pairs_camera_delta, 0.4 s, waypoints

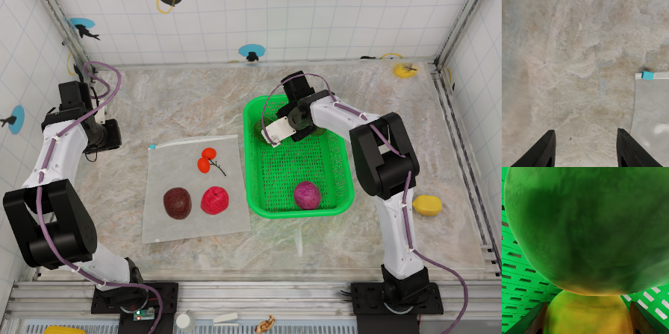R 112 -118 1112, -15 9 99, -55 -83 -1, 49. L -366 -66 983, -7 6 100, 97 -21 8, 34. Camera 947, -4 -50 -87

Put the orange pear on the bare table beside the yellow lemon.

R: position x=+1 y=-6 z=-20 grip=-22 | L: position x=+0 y=+0 z=+0 rotation rx=+0.0 ry=+0.0 rz=-0.1 grip=-1
